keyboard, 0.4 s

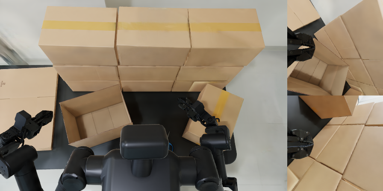R 223 1112 395, -51 51 69, 74 -16 66, 0. L -442 1004 279, 34 66 67, 82 14 -56, 0. Camera 1444, 2 94 35, 100 -2 0

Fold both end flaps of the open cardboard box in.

R> a23 f4 w2 i1 q5 l1 L> a1 f8 e2 j2
